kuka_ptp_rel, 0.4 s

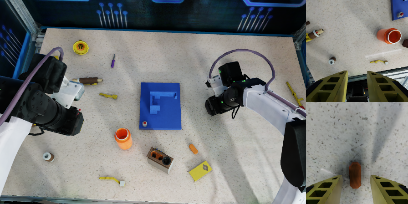R joints 15 115 76 -37 -2 -10, 405 -194 19, 22 11 -97, 42 -91 0, 38. L joints -10 79 87 -88 2 2, 240 258 236, 16 -4 -99, -21 -98 1, 26. Camera 34 34 826, 43 1 -90, 4 -100 1

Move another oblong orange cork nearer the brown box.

R: PTP_REL {A1 -0.10, A2 0.11, A3 0.10, A4 0.01, A5 -0.02, A6 -0.11}
R: GRIP(38.4)
L: GRIP(24.8)
